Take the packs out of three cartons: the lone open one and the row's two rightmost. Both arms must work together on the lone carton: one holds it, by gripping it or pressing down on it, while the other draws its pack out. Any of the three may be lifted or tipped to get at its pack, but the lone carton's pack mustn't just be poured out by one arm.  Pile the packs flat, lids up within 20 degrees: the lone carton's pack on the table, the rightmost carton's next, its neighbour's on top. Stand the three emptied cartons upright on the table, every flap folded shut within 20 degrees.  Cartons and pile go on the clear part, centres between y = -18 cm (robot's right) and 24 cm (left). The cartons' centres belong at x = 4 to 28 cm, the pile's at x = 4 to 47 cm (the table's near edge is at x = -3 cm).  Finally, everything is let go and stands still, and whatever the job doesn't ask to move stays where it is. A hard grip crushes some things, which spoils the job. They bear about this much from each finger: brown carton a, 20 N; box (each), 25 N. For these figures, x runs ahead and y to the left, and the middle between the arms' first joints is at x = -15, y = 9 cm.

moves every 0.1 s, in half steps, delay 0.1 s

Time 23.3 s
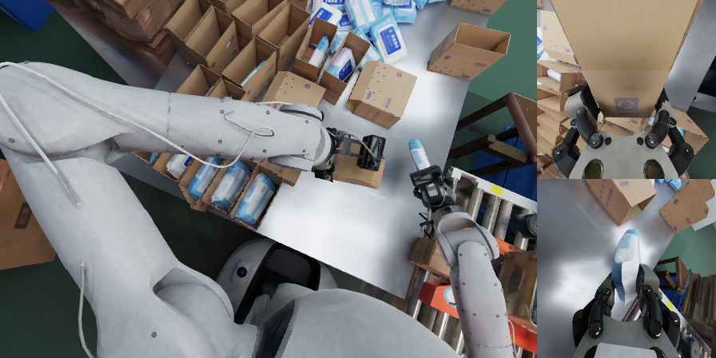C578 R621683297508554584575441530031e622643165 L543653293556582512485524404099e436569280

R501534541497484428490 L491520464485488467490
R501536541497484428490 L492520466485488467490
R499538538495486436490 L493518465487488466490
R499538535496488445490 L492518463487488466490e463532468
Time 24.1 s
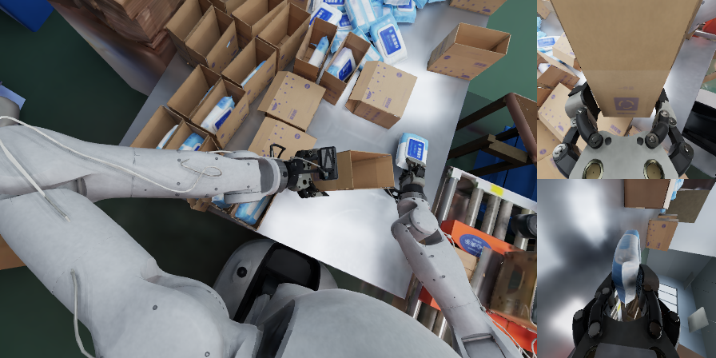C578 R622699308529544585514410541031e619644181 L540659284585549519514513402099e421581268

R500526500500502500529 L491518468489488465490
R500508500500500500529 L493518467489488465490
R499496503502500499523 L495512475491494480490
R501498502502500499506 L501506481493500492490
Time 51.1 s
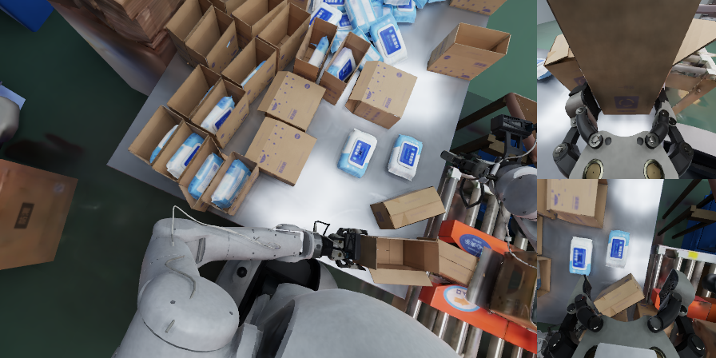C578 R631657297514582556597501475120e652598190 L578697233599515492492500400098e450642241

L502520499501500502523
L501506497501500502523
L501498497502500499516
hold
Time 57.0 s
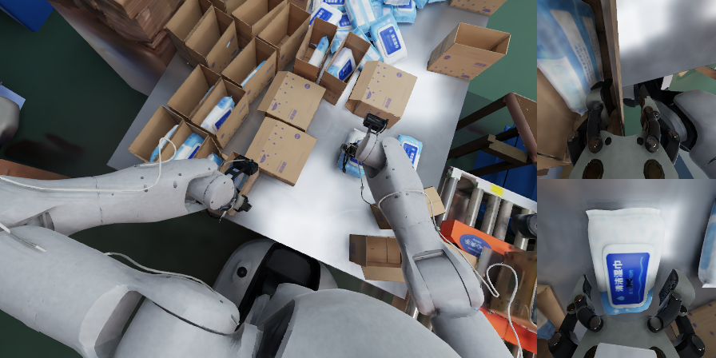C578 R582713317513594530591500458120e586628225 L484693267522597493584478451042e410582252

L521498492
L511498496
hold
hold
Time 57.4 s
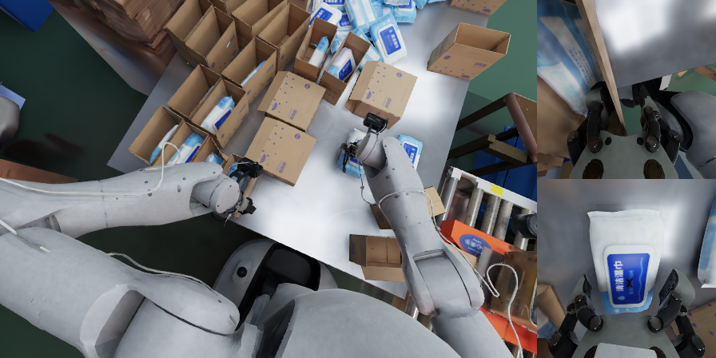C578 R582712317513594530591501458120e586628225 L486692266523597493584477451042e410584251

hold
hold
R500502500500500500460 L498472504
R500502500500500500460 L492448507
R500500500500502500460 L483422510
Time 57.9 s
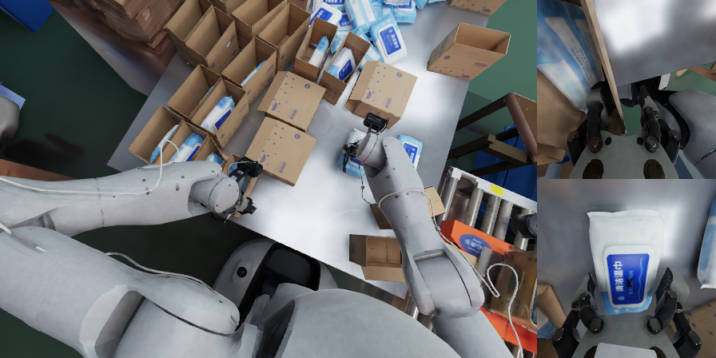C578 R582712317513594530591501459091e586628225 L486687267523597493584476451042e412575252

R500500500500502500460 L478404510
R500500500500500500460 L469420499502508487500
R500500500500500500460 L461444485503516473500
R502482499 L445474469509516464500
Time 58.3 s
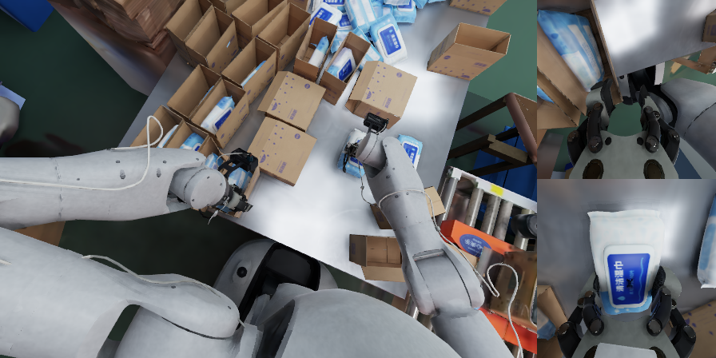C578 R582712317513594530591500458091e587628224 L483671265536593491577466445042e416551252

R503462498 L445490460517518453500
R513436502 L441500454525508455500
R519420501 L442502460537500460500
R538428501 L451500455544492465500
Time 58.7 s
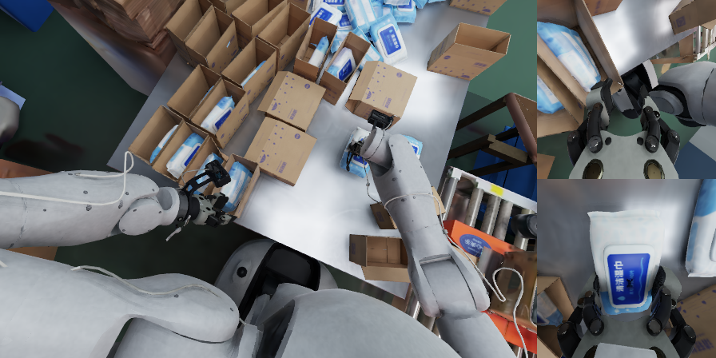C578 R583702315513595529591501458091e593630222 L474668258566575506556457429042e418545248

R552444502 L454500457548484472500
R576468500 L460500456549478481524
R589482502 L462502458550474490524
R598492498 L467506459548470495540
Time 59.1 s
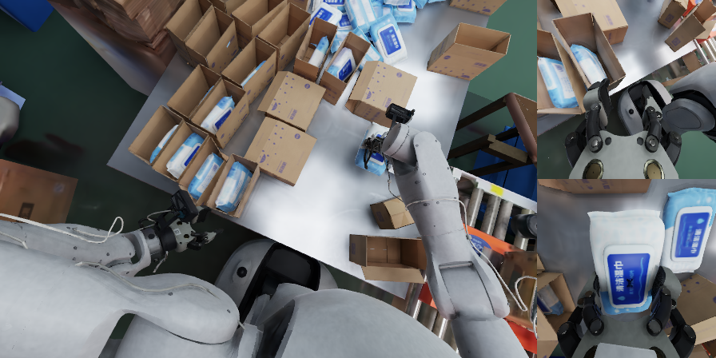C578 R596695315513595530591500459091e602630220 L467667253572553544562479424063e412558248

R598494498500500500490 L471512462545466497538
R598496498 L479534473535466496540
R601496499 L487554482529470495526
R584502497 L498574497525474492515
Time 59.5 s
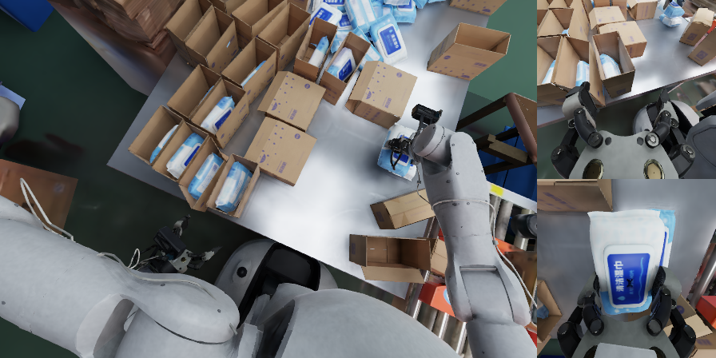C578 R615695314512595530592501460091e609628219 L464672249562535570576496435114e408583244

R568508498 L488592511532466491506e482624362
R539520500 L478614518533458490500e497642331
R522526501502500499490 L471622522531456489500e522642323
R505530501 L474612520525462492500e552628347
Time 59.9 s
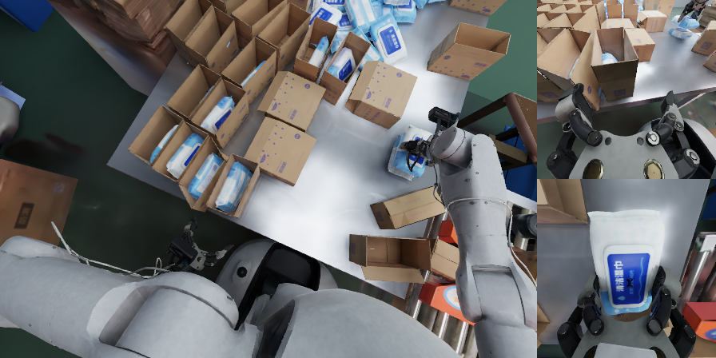C578 R625698314514594530591500459091e612627219 L464690252548515586587498451119e410605226

R498534501 L491598521523472491500
R496522500499500503531 L497556515513484495500
R496506500499500503531 L496518509504494500500
R498496504500500500525 L495502503
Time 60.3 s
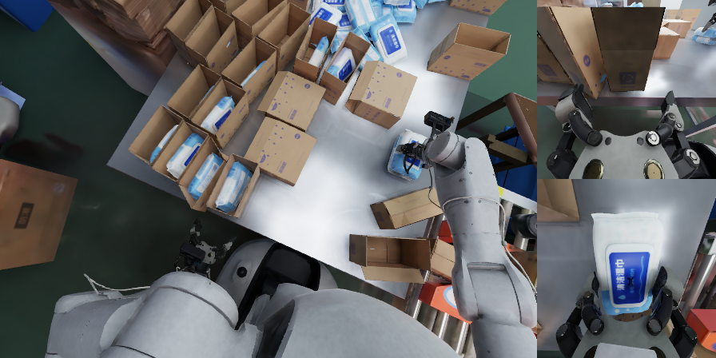C578 R625703314513595530591501459114e610627219 L464702255538505592593499462119e419622208

R499498503500500500507
hold
hold
hold
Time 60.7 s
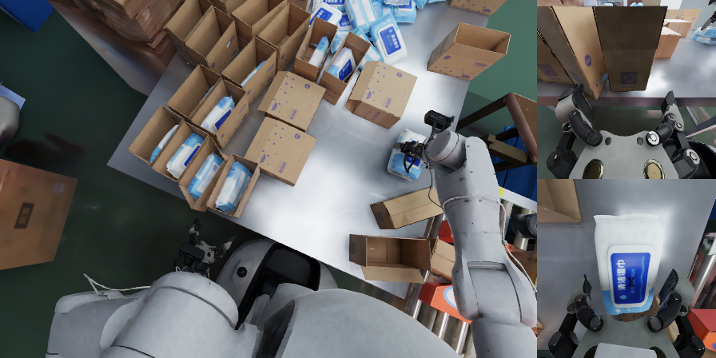C578 R624703314513595530591501459120e611628218 L463702255538505592593499462119e419622208

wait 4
R497476495505500497500 L517504520500496500492
R497450490510500497500 L530506540500494500492
R494430478510496497500 L534502550500496500493
R490420467509494495500 L528500548e508506486
R470432444503478498485 L523500547e510506481
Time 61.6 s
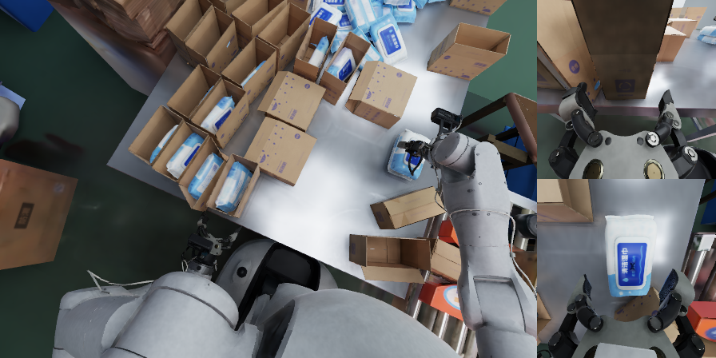C578 R622689311514592536592502461120e617631210 L470703264537505593593499463111e420624209

R454450420496466500485 L513498546
R444468400489458504473 L508500525
R437474391483452507481 L505498509
R436476387482452506471e567470447 Le506502483
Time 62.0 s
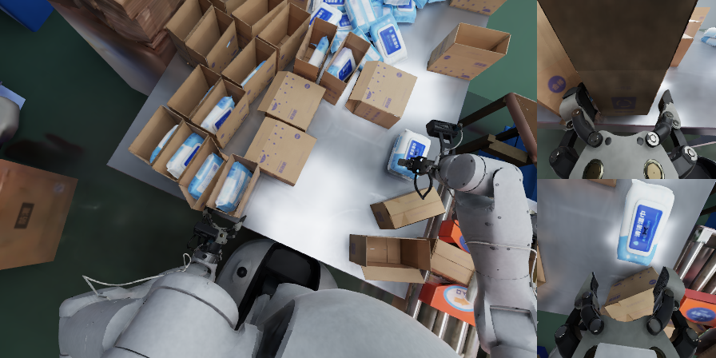C578 R610680292499595532599504490090e627631199 L472703270536505593593499464111e421624207

R436476389483452507480e583442459 Le507502480
R446474390483452503471 L495502499
R447472392485452502481 L497500499
R440472389484452505472
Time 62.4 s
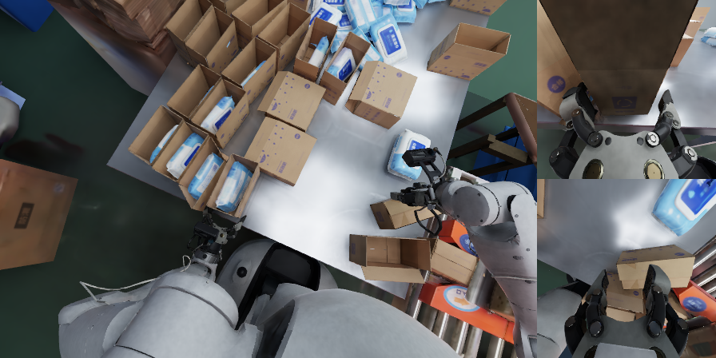C578 R594674270484597517596512525055e640622192 L472703270536505593593499464111e421624205

R440474389482452506480
R441474391482452506471 Le509502479
R439474392484450505481 Le508502477
R439472392484450505472
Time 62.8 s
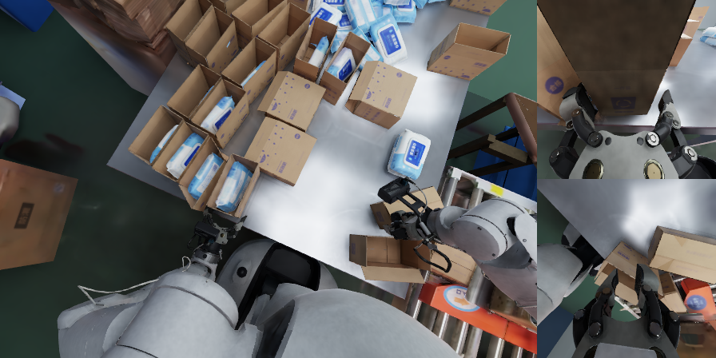C578 R580669247475597497581522555020e646612191 L472703270535505593593500465111e422624204

R437472391485450506480
R467484438492472502493
R492496482497492499500e503482510
hold
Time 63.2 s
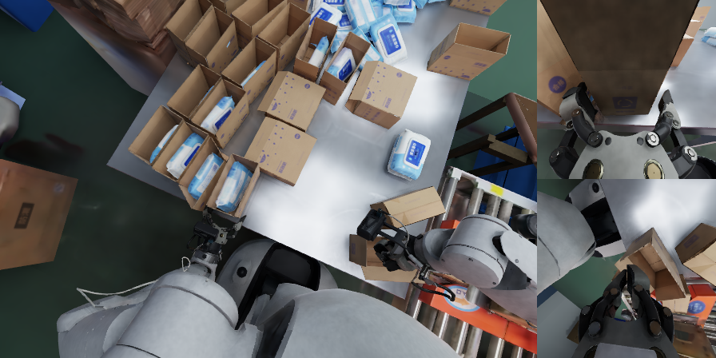C578 R573665233475596485566528569000e648606194 L472703270536505593593499464111e422624203

hold
hold
hold
R463532503 L500500500500498500492
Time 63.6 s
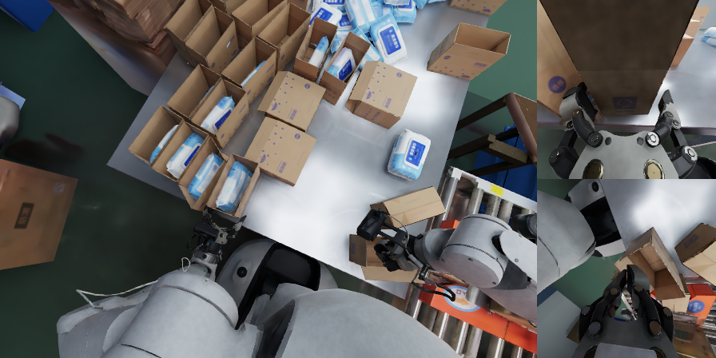C578 R573665233475596485566528569000e647607196 L472703270536505593593499464111e422624203

R426562508 L500500500500498500492
R436574500 L500500500500500500484
R464576498e480510530 L500502500500500500484
R518550494e511480498 L500502500500500500484e506502487
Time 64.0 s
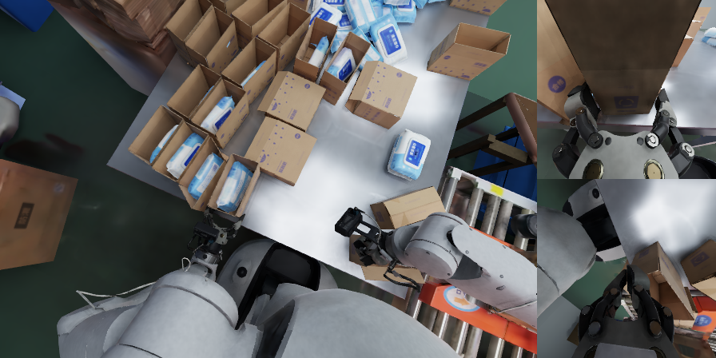C578 R562679235474595486567529569000e643610200 L472703270535505593594499465098e422624202

R559522494 L500500500500500500484e507502484
R572516497 L497500499500498500492
R567520496 L497500499500500500492
R558530496e522476471 L501490490498500501492
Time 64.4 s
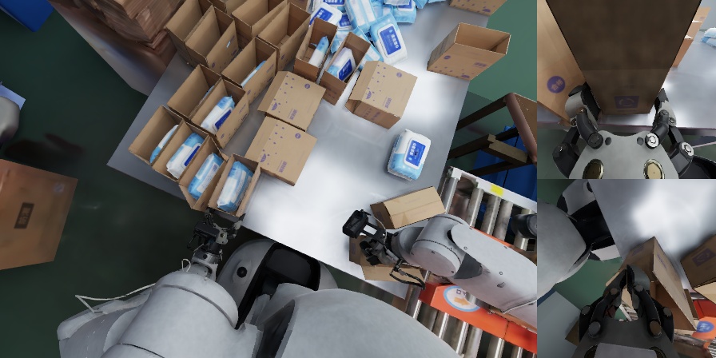C578 R573683234475595485566529570000e647607196 L472703270535505594594499465098e422623201

R552538498e516478479 L504480479497502502490
R533522497 L518470467495506503490
R513506499 L529462458495510503490
R525460499 L562472452496518500490e491476480
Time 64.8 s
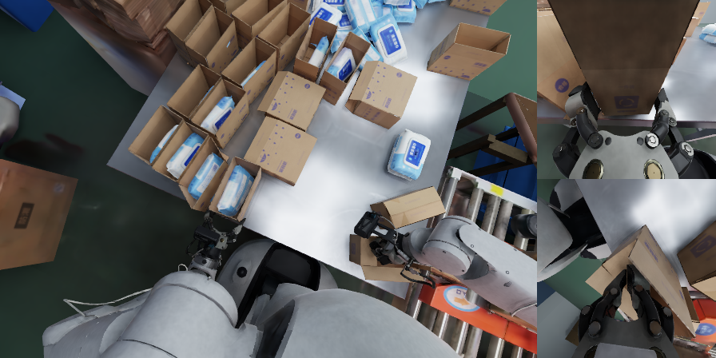C578 R579688233475596485567529569000e650603191 L474699264538510592593500462098e420620199

R549422497 L586486453498524501490e503496485
R578424503 L591488458502526499490
R593444501e526446437 L595490456501526497490
R611472496e520454431 L597488460502526499490
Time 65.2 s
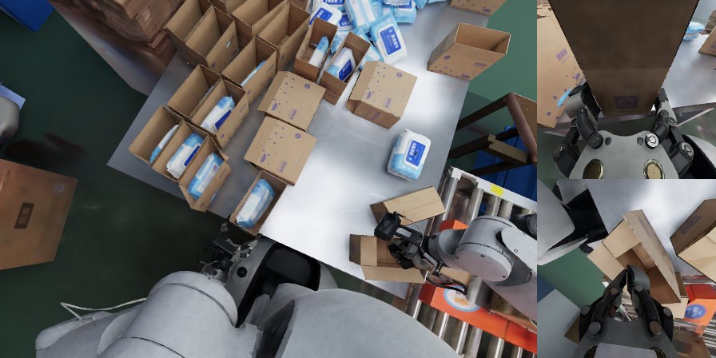C578 R592675232474595484565529570000e654596182 L492698253554512583584500446098e419619199

R624490495 L597488464503526501490
R628500493 L597482488510526506490
R625500492 L596478507515524510490e511520515
R585526495 L596472530522522515490e511524523
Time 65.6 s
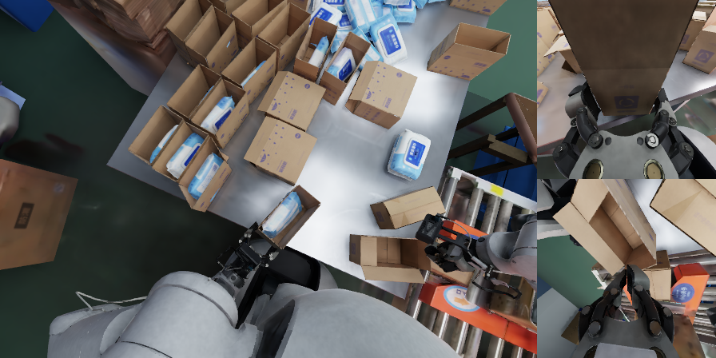C578 R617674231475595484565529570000e656592172 L511697248568513572572507431098e420622203

R546554496 L595470544527522519490
R485546495 L592468555529520522490
R445524497 L587468558532516523490
R429516504 L577472561534508527490
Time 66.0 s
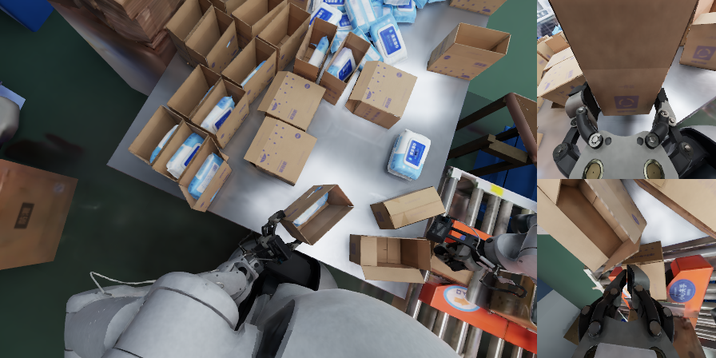C578 R618681231475596485568528568000e656593171 L528694257575514565558533426098e423627210

R432520502 L571476567538504529490e533534520
R443530501 L566476573540500532490e540538509
R449538500 L557478582543494535490
R471524498e498502524 L552478585543490535490
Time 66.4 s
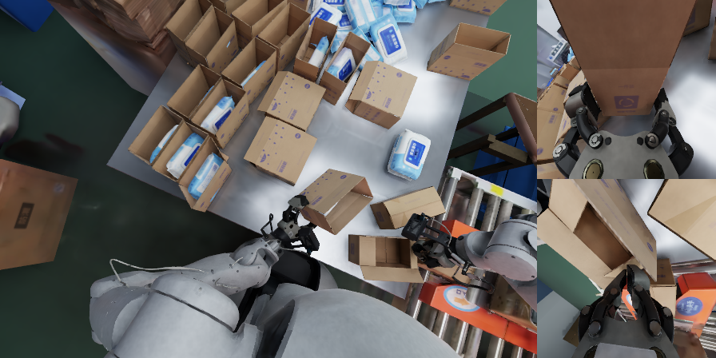C578 R606687232475596485567528569000e655595177 L540692271571516569544565439098e431634215

R489508497e500492512 L551484584542488536490
R495460515 L547486586539486535490
R487422526 L543488590539484535490
R473422553 L540490597539480535490
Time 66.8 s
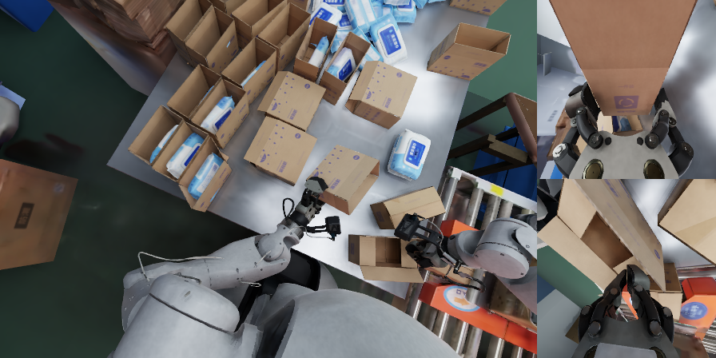C578 R603681233475595483567530568000e654594182 L548692287560514578526589464098e444642218

R465442567 L537492603537476536490
R455474577 L533494605537474536490
R451496586 L532494606536472534490
R463528556e474500571 L519494565521484520490
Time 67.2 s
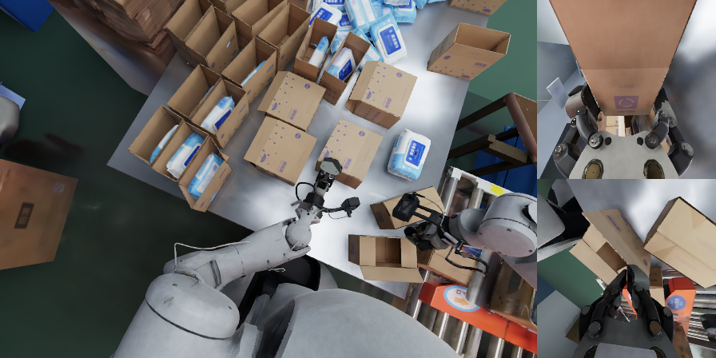C578 R596674248475596485567528568000e652593192 L554693308542507590503600491098e459648224

R482552524e482504541 L510488524507494505490e513498546
R498542476 L500492507e493494543
R497520446 L505488504
R495516436 L505488504
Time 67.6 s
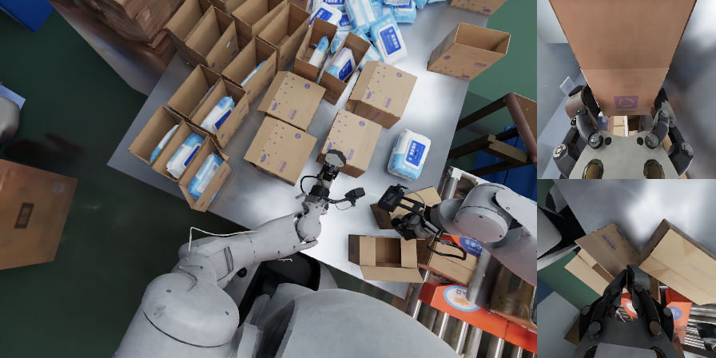C578 R593681247475596485567528569000e650594196 L555693310540506591501600493098e464648231

R497520439 L500490504e497496523
R498526445 L499494503e494494534
R498532453 L504494502
R499522470
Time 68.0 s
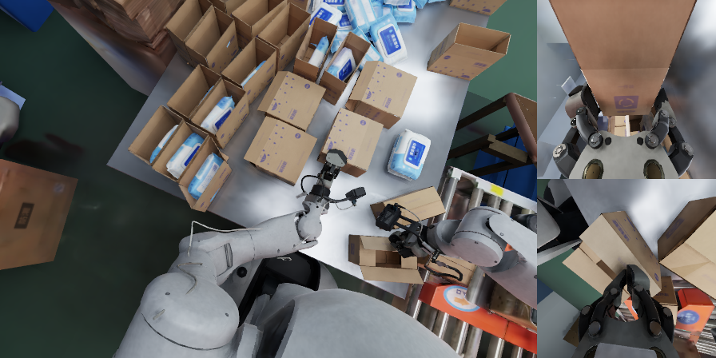C578 R592686236475596485567528569000e652595190 L555692311540505591501600494098e464648234

R499508487
hold
hold
hold
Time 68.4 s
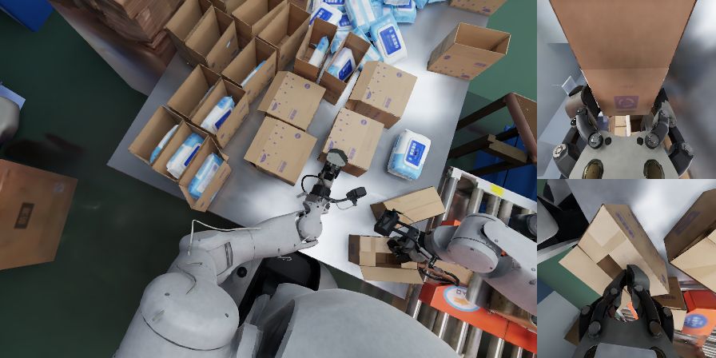C578 R592687235475596485567529569000e653595189 L555692311540505592501600494098e464648234

hold
hold
hold
R499472491 L499494498507504517490
R500446484 L499488498515508533490
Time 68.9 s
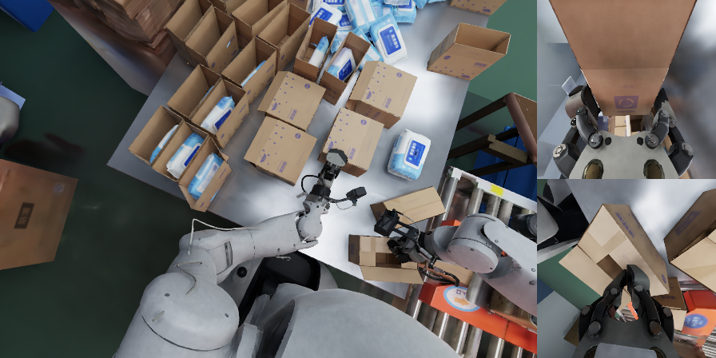C578 R592686233475596484567529569000e653594186 L555692311540505591496600496098e463647236

R498442462505500504500 L500482500518508536490
R500450440509500508500 L500482500517508534490e485482550
R499474410512502514500 L502486499514506529490e489480557
R498492393515500517500 L504486500515506526490
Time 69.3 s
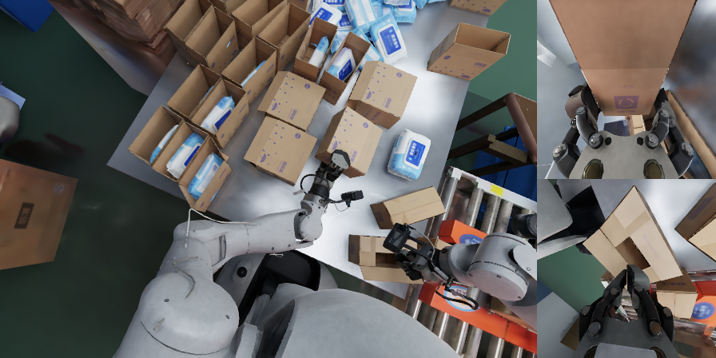C578 R592676223470595491564527572000e655590170 L554689311543505590471595508098e460645242

R507504397513500518500 L504490500510504522490
R518510416512504516500 L500492500509504520490
R506538434505506509500 L500492500511504519490e501484541
R486562444 L500494500510502517490e507480547
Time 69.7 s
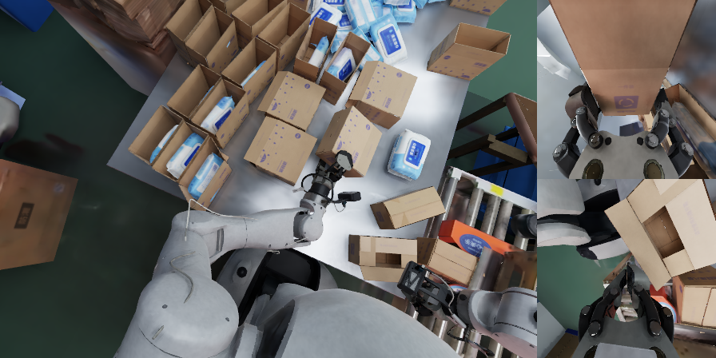C578 R593680206461592500562526574000e653589147 L554687311545506589458589515098e459643247

R481574460 L505492501511504519490
R490578476 L504492500510504517490
R498536504 L499500498506502510490
R500492523 Le507488524
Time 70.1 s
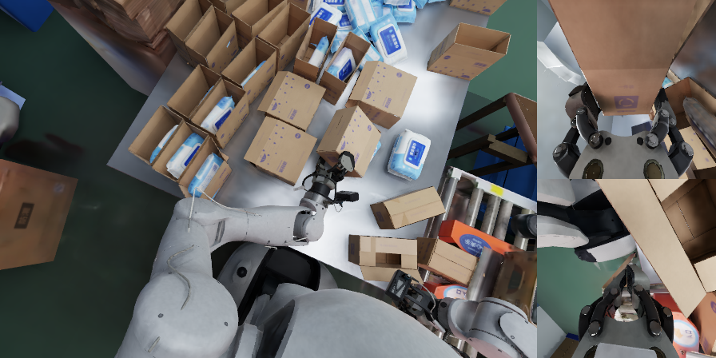C578 R591692201460592498562529573000e653590148 L555685311546505589449583522098e460640253

R503472545 L497504499e508488525
R505470548
R502464552 L498504501
R499460558 L498504501
